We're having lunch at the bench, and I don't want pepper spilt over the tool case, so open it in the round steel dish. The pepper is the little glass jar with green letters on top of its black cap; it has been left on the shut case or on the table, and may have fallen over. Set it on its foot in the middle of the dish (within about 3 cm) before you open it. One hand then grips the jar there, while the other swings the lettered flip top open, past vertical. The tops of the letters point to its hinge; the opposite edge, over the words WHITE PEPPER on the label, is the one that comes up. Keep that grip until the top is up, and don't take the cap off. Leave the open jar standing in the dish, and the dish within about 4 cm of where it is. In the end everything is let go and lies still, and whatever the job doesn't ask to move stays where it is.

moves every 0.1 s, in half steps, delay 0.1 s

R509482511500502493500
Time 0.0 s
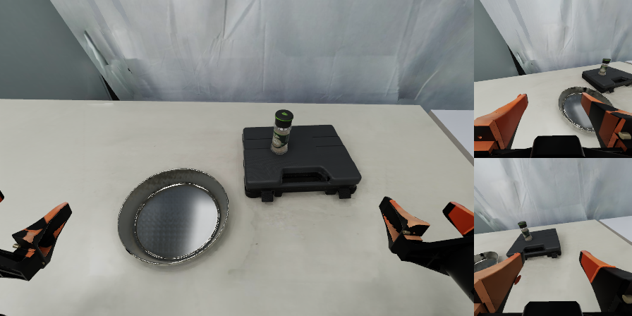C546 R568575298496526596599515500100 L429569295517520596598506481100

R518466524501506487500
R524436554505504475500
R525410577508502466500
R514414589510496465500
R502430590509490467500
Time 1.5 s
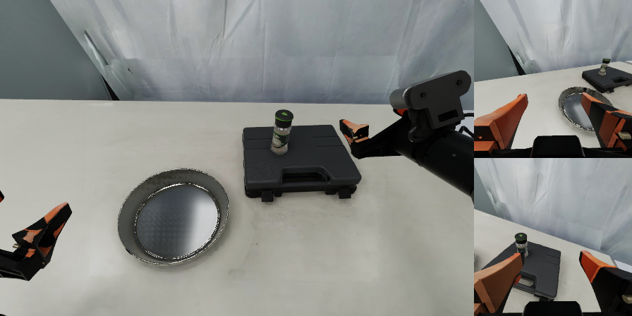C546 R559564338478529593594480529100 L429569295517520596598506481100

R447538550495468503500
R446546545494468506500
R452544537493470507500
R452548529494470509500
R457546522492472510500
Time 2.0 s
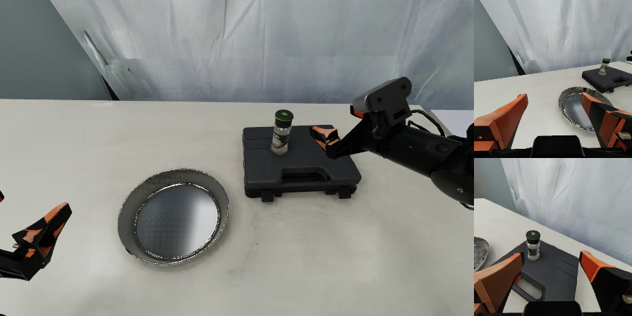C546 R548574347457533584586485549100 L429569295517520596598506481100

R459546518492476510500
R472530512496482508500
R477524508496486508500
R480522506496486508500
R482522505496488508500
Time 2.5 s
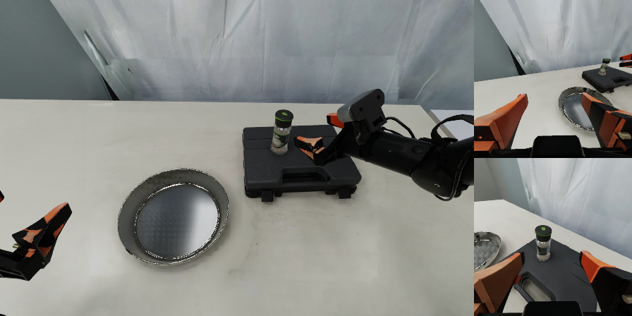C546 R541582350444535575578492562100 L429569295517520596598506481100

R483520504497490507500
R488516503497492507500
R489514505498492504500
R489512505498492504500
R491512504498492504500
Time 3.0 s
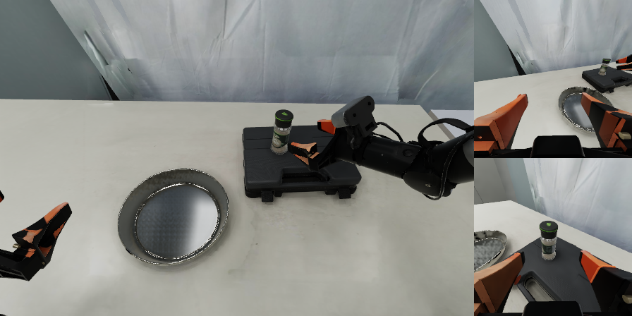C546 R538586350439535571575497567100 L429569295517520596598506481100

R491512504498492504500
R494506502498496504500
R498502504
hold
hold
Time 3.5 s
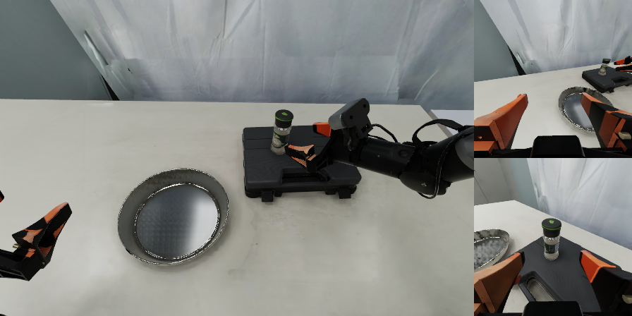C546 R537588350436536568572499569100 L429569295517520596598506481100

hold
R485510517501498502479
R468520531501500502479
R461522538501500502479
R458520538503500501489
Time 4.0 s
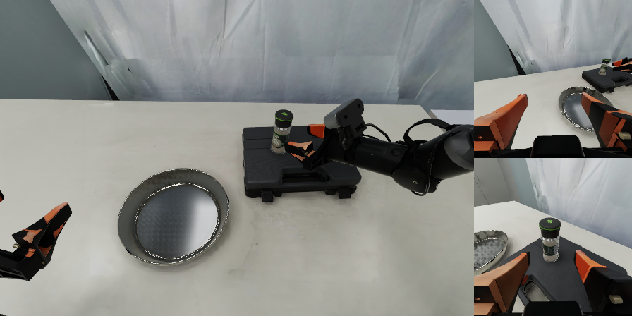C546 R534590353435535568572500569077 L429569295517520596598506481100

R467518537502502499491
R470518534
R477518530
R479516526
R487512516
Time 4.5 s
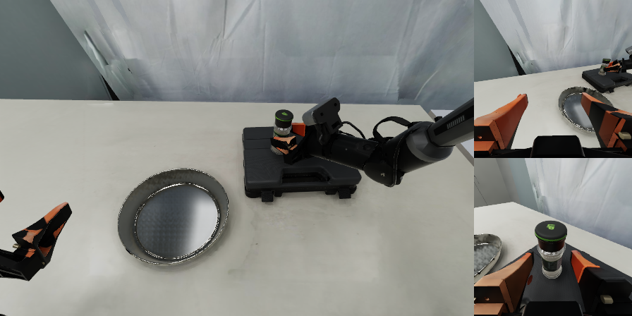C546 R527593360435534568573501569066 L429569295517520596598506481100

R494508509
R499504503501500497460
R501504502502500496460
R501504502501500497460
R501504502501500497460
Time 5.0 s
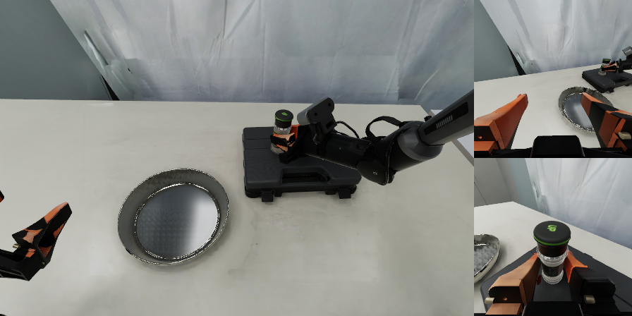C546 R526594361435534568572500569041 L429569295517520596598506481100

R501504502501500497460
R501502502501500497460
R500482500
R502462499
R502446499
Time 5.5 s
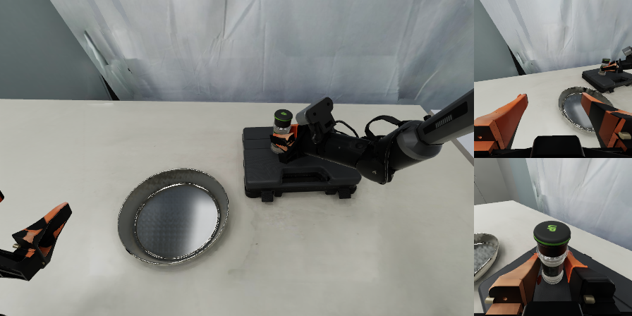C546 R526594361436535568572499569041 L429569295517520596598506481100

R499428498
R496436501504498507490
R496452501504498507490
R496468501504498507490
R498472501505498504490
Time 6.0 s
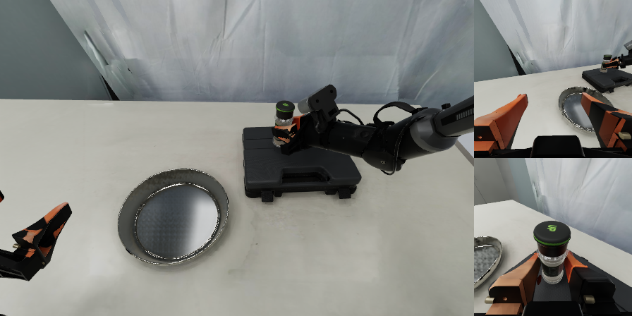C546 R526588361436538567572499569041 L429569295517520596598506481100

R497472502505500504490
R497472502506500506490
R499476503505500504490
R498482501
R498488501
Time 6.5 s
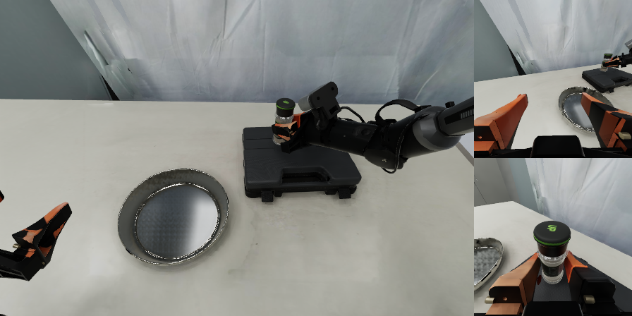C546 R526586361436536568572499569041 L429569295517520596598506481100

R498494501
hold
hold
hold
hold
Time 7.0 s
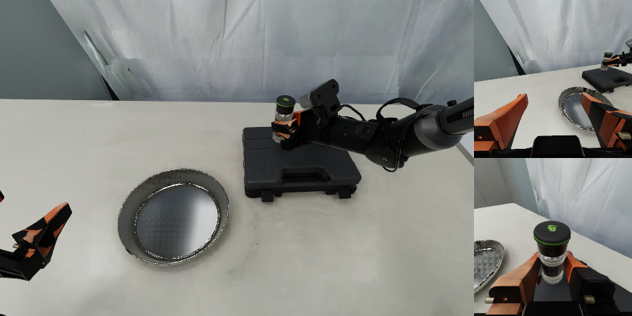C546 R526585361436535568572499569041 L429569295517520596598506481100

R481500486503494501490 L507504503493504497490
R462498472504490502490 L514506507488508496490
R439502462503484501490 L522510512479510494474
R421510454503480501490 L528508513476512492479
R413514452502476499490 L529508512476514492489
R438514464500484500490 L524504508483510492500
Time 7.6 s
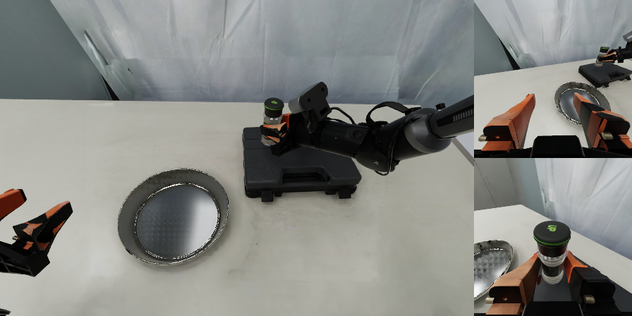C546 R517584357430532563567498575041 L432571297522531593597503476071

R441522465499484498490 L524508508482510491478
R434530462497482499490 L528510510477510491478
R424534457497480499490 L534512511475510491489
R441528465497484499490 L527508508481508493500
R439526466499484498490 L529510507481508493478
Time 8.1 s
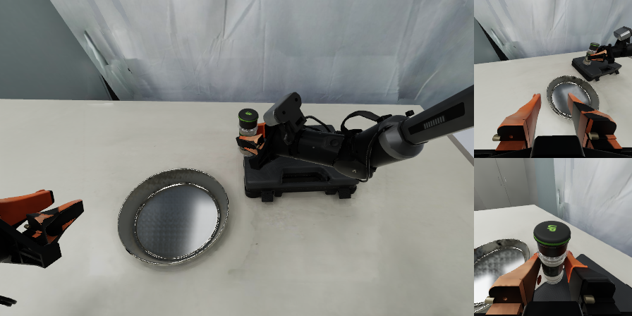C546 R503586349422532554556498583041 L437574298530543585595496469049

R435526464499482498490 L532514508477508494478
R425530459499480498490 L537516509472510494488
R442526467499484498490 L529512507479506494500
R442526464499484498490 L530514506481506496481
R437528460499482498490 L535518506477506498482
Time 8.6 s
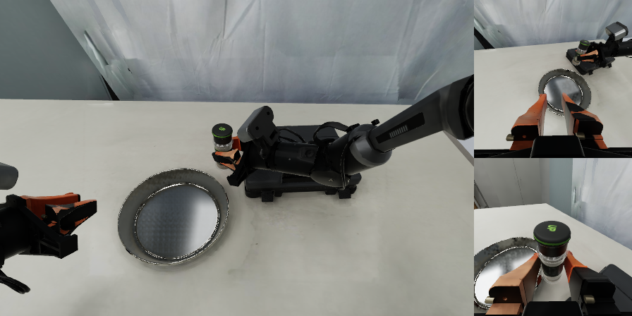C546 R491590342416532544546499589041 L443577300535555576593489464023

R429532454499480498490 L540522507474508501491
R445526460499484498490 L530514506481506501500
R445528457499484498490 L531518503481506501492
R442528452499482498490 L535524503478508503492
R438532450499482498490 L540528502476508504500
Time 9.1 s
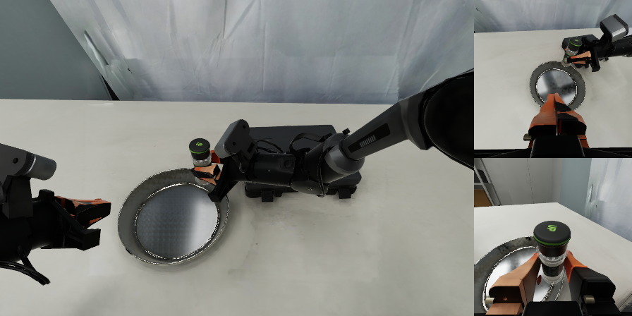C546 R480594335412533534536499593041 L449582301538566565591484462000

R450528457499484498490 L533522502481506503500
R456526459499486498490 L529520500482504502500
R463522462499488498490 L525518498485504503500
R468522466501490497490 L523516499486504504500
R473520470501492497490 L521514498488502503500
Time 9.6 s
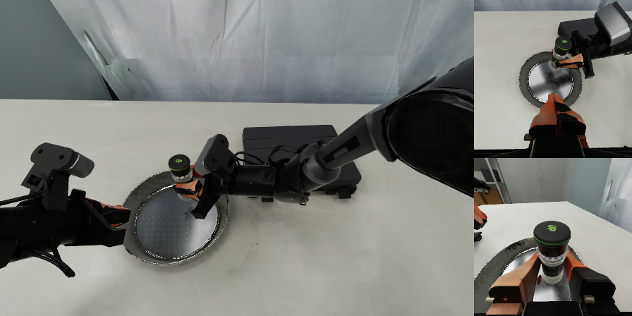C546 R470598327409533525526500596041 L455587300539575553590481461000

R475518473501492497490 L517512501491502504500
R480516477499494498490 L514510500494502502500
R482516481 L513508498494502502500
R485516481499494498490 L513506498494502502500
R483516482 L514504500
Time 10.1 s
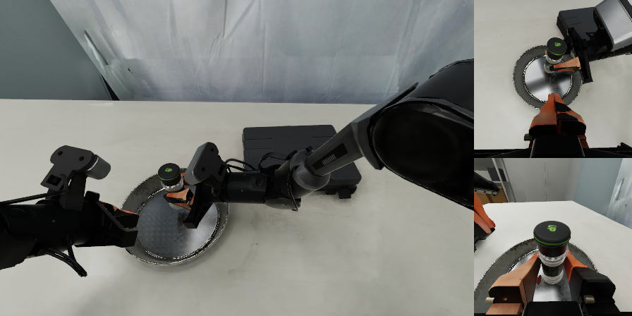C546 R466600323408534521523500597041 L457590300538579548590481461000

R483516482499494498490 L513504501494502502500
R488514482 L510504501
R491512487 L507500500
R496510491 L506500501
R496510491 L504498499
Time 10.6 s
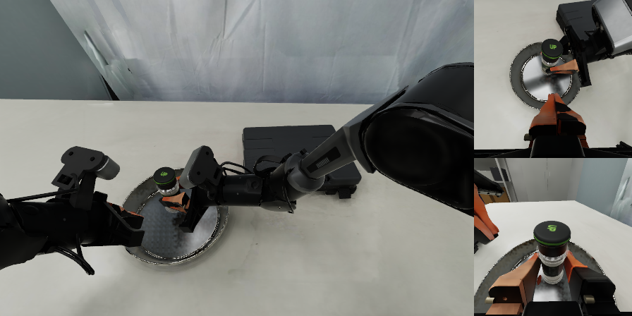C546 R465601322408534520521500598041 L458591300537581545590481461000

R496510491 L506498501
R496510491 L504498499
R498510494
R499506496
R499504498
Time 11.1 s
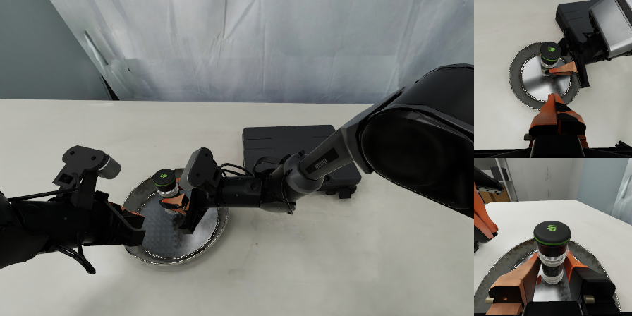C546 R464602321408534519520500598041 L459591300537581545590481461000

R499500498
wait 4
R504514492 L507508514504502502500
R504526485 L511516524505504504500
R506528484 L513512527507504503500
R507528488 L515510526507506500500
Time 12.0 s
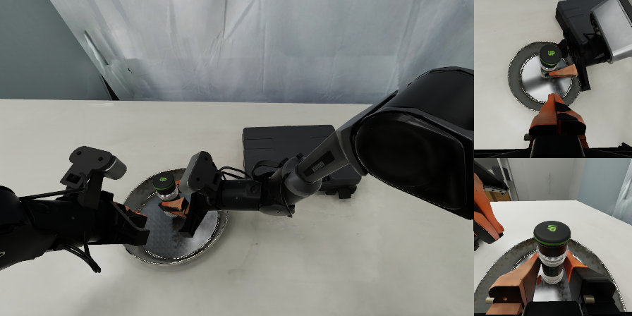C546 R464603320408534518519499598041 L460593301536582544590483459000

R506524494 L514508522507504500500
R505520497 L515508519506504498500
R505518497 L512508518504504499500
R505516497 L513506516504504499500
R505518497 L509500511
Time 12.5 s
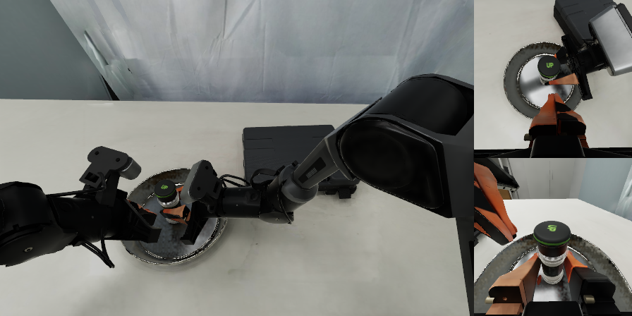C546 R464607319408534518519499598041 L462596304535582544589485456000

R505522497 L506498508
R506520498 L504496507
R506514498 L503496505
R506514498 L503496505
R506514498 L503496505
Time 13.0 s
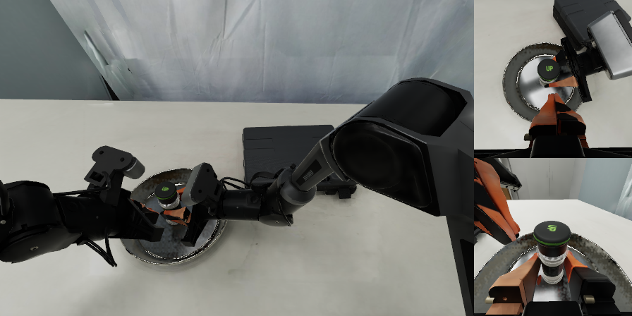C546 R464608319407533518519499598041 L462597305535582544589486456000

R505514497 L502496503
R506516498
R506514498
R506514498
R505514497
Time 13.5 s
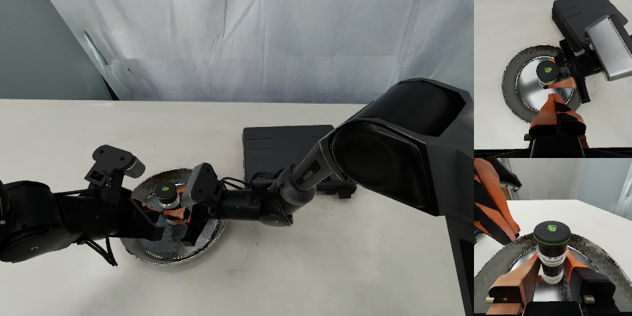C546 R464608319407532519519499598041 L463596306536581545588485455000

R505512497
R505512497
R505512497
R505512497
R503510498
R502510496
R502510496
R503510498
R503508498
R503508498
R503508498
R502506499
R502506499
R502506499
R503504501
R501504502
hold
L501500512
L499502524
L502500532
L504500536
L507496529
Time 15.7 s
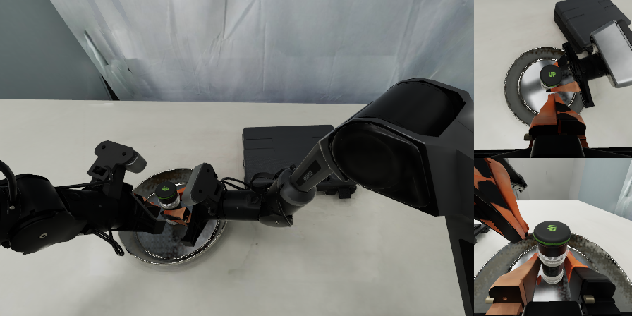C546 R464608319407532519520499598041 L462597309536582545588486455000

L507494522
L506488513
L504486507
L504480507
L504476509
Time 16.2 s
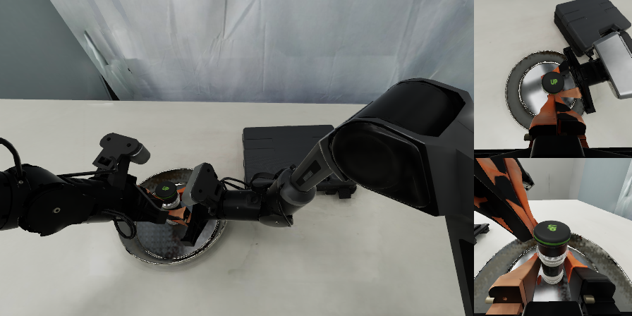C546 R464608319407532519520499598041 L463596312536582544588485455000

L506470513
L508466516
L508470516507500496500
L509476513507500496500
L504488507
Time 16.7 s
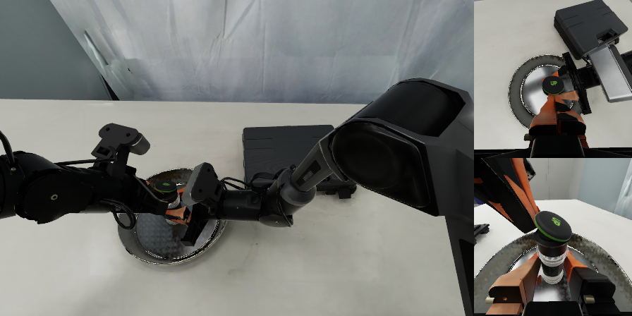C546 R464608319407532519520500598041 L464592313536582544588485455000

L503492505
L503494505
L502494503
L504494502
L501496502
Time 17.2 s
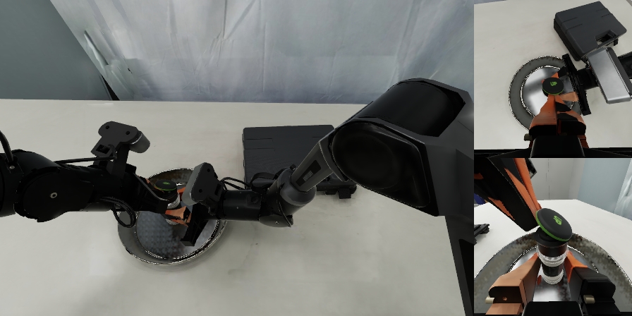C546 R464608319407532519520500598041 L464591314536582545588485455000

L501498502
hold
hold
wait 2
L504496509
L508492519
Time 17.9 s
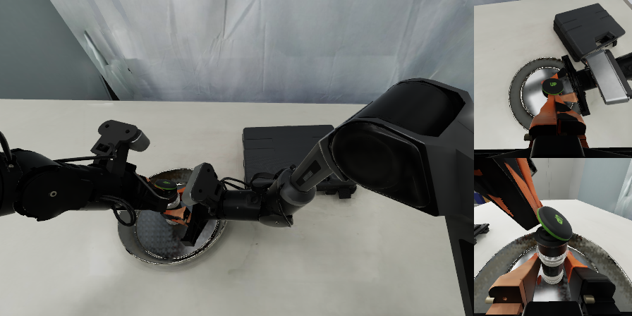C546 R464608319407532519520500598041 L464591314537581545588485455000

L510494527
L510502529
L505508518
L504510514
L503512512
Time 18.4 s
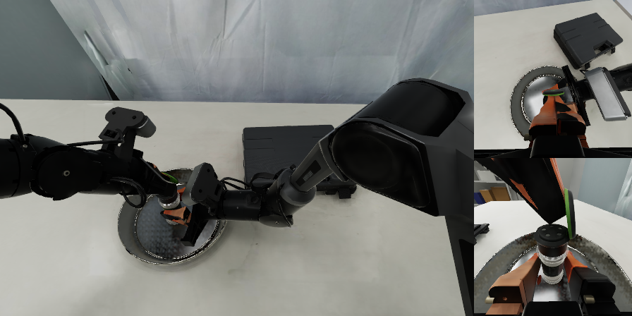C546 R464608319407532519520500598041 L466588320538580547588485455000

L504512514
L503510508
L503510508
L504510509
L503512512
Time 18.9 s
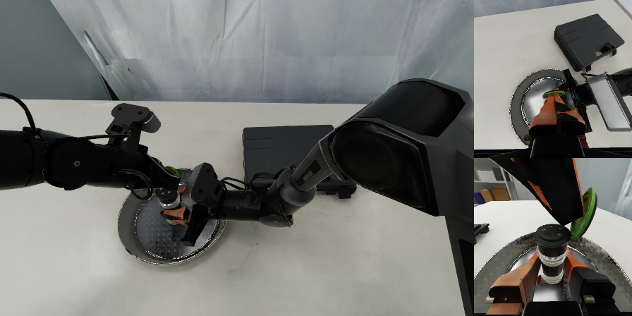C546 R464608319407532519520500598041 L467589323538580547588485455000

L503512512
L502510506
L500510500
L498510497
L498510497
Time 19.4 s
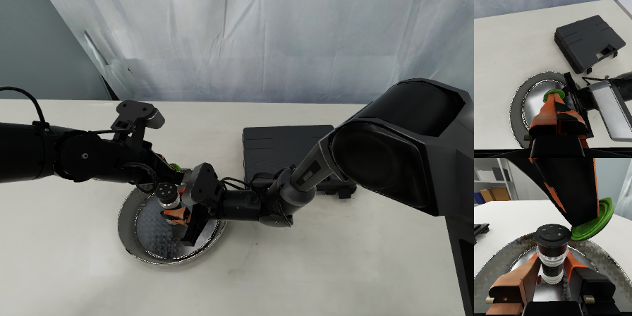C546 R464608319407532519520500598041 L468589325538580547588485455000

L499510496
L499510496
L499510496
L499508496
L499504498
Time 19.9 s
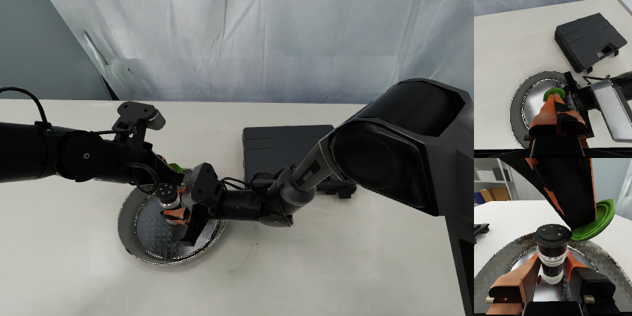C546 R464608319407532519520499598041 L468590325537581546588485455000

hold
hold
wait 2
L497498488
L493496478
R502502499500500500525 L487488458500500500514
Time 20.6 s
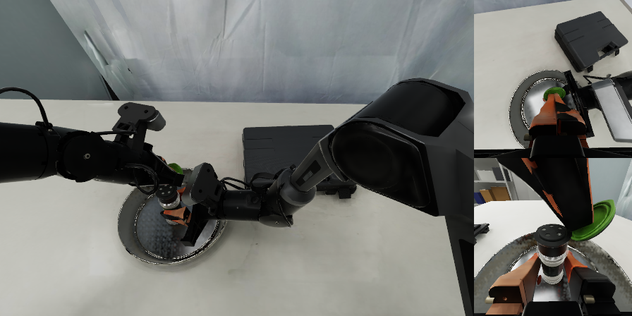C546 R464608319407532519520499598041 L468590324537581545588485455000

R502500499500500500525 L483480442500502500506
R500500500500500500521 L480472427499502498516
R484456508507500514500 L479466421499504498512
R484458508504500514500 L483476442497502499509
R493454507504500514500 L481476443497502499538
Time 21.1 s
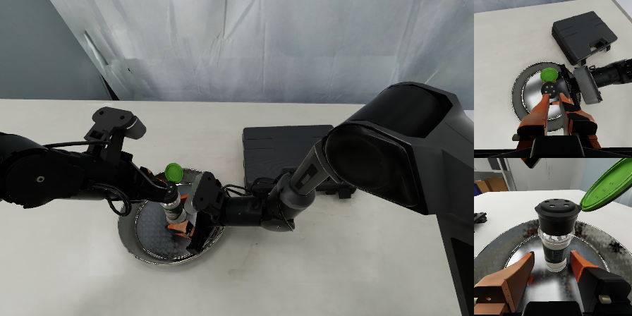C546 R466615317410540518520500598064 L464584313538581545588484455019

R501450504505500511500 L477474436497504499538
R502456503504500509500 L481480446497504499524
R517456503503502508500 L475482440497504499540
R527454504503502508500 L470482433497502499540
R524456503503502508500 L475486444497502499530
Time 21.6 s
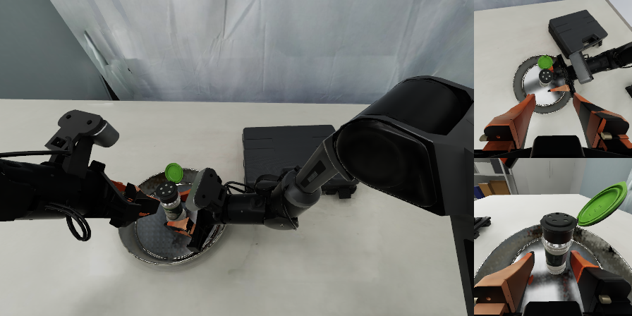C546 R468610317409537518519499598064 L460579302540581544587482453079

R528450503503502508507 L484496465498500501511
R536444500502502506507 L493502486
R545436499502502506518 L497502492
R547436498500502507515 L497502495
R542444498502502506508 L497502495
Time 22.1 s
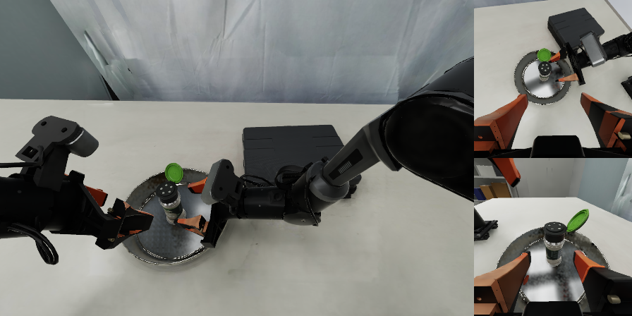C546 R475603316409536519520498598081 L458577297540581543587482453099

R526460499502502506500 L498502497
R521464498502500506515 L498504497
R521466498500502507515 L499502498
R521464498500502507508
R518468498502502506500
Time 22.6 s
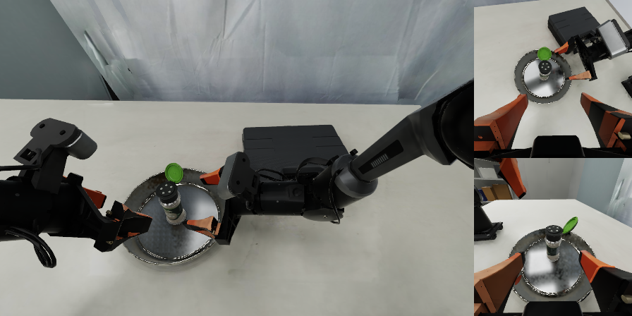C546 R481598315409536519520498598099 L458578296540581543587482453099

R514470500
R514470500
R514470500
R514470500
R510476501
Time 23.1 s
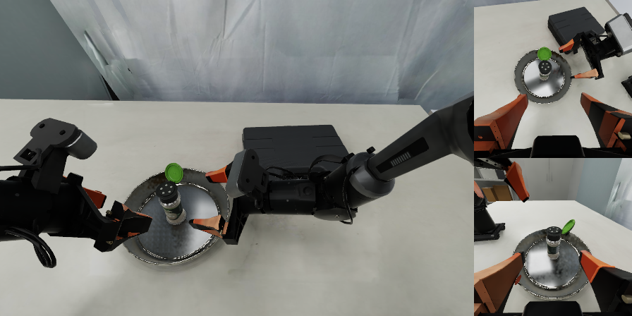C546 R484595314408535519520498598099 L458578296540581543587482453099

R507480503
R502482503
R501480504
R501480504
R501482504
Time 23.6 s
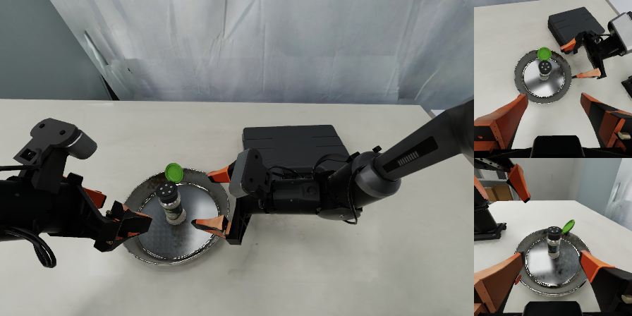C546 R485594314408535519520498598099 L458578296540581543587482453099

R499486503
R499490503
R500494500
R501498502
hold
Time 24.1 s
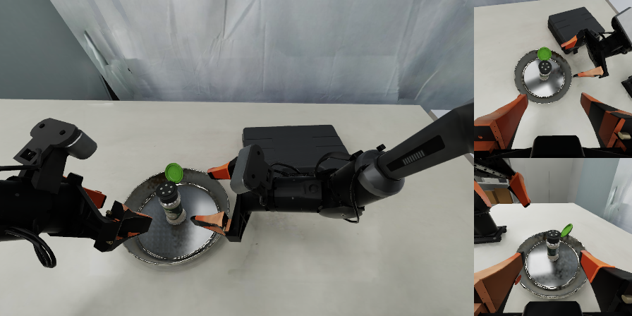C546 R485592314408533520520498598099 L458578296540581543587482453099

hold
hold
hold
hold
hold
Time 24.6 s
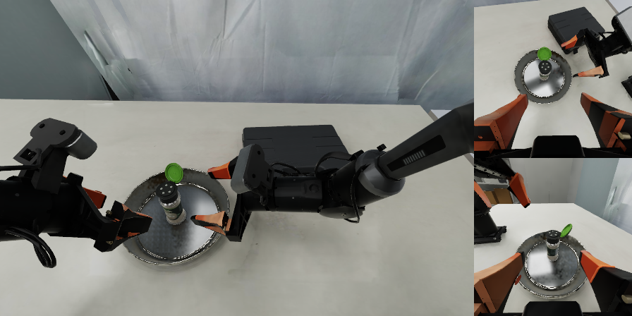C546 R485592314408533520520498598099 L458578296540581543587482453099

hold
hold
hold
hold
hold
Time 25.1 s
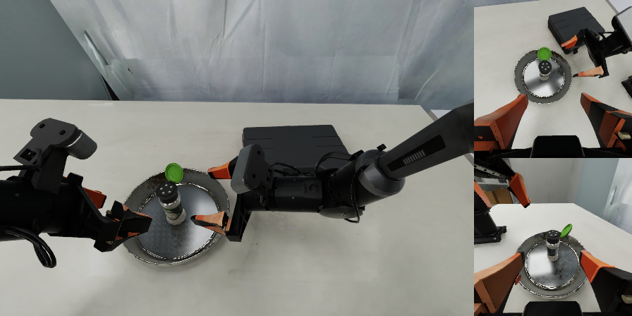C546 R485592314408533520520498598099 L458578296540581543587482453099

hold
hold
hold
hold
hold
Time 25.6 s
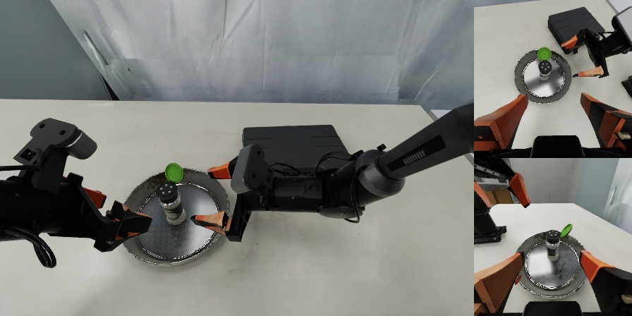C546 R485592314408533520520498598099 L458578296540581543587482453099

done
